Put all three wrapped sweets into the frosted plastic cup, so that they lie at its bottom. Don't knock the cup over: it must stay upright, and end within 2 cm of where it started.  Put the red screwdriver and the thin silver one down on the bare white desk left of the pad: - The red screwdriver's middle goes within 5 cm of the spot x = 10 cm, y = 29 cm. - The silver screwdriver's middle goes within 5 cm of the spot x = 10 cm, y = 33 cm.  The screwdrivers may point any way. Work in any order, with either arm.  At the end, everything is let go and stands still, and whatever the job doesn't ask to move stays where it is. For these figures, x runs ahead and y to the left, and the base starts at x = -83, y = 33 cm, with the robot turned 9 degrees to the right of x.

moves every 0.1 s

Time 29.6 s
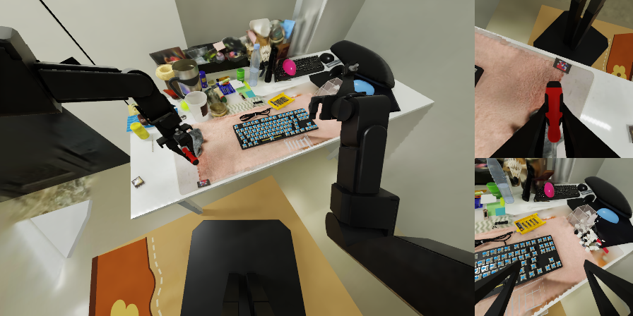C560 R580578343511556582599487496099e590602244 L464599301535587464427501432021e399513287

L477501483499498500490
L475501480500498500490
L466501475499496501490
L475501482499497501490
L480503483499498500490
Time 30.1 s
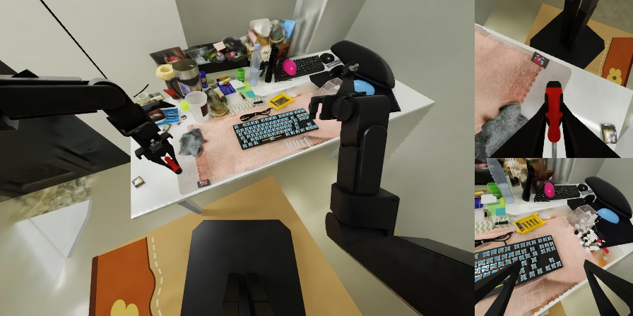C560 R580578343511556582599487496099e590602244 L452599294536587465430501429021e389512276

L477506482500498500490
L472508478499495500490
L477508481498496500490
L489513486
L496518490
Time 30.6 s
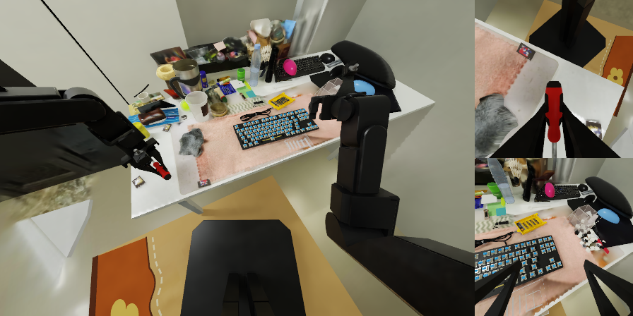C560 R580578343511556582599487496099e590602244 L443602290538587469433503426021e383513268

L497519489497499501490
L496516492497498501490
L497514494
L496513495
L495513495
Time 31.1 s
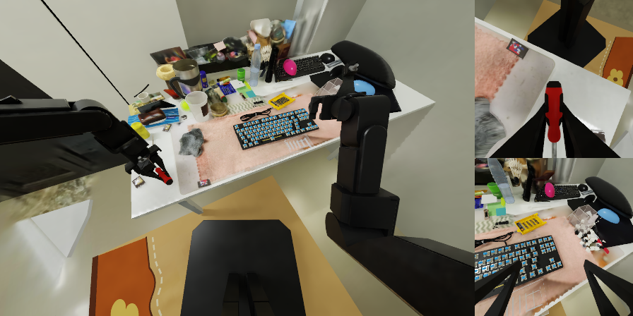C560 R580578343511556582599487496099e590602244 L443607288538587468434502425021e383515269

L495513495
L495514495
L496511496
L497508496e499507499
L498505497e499507498
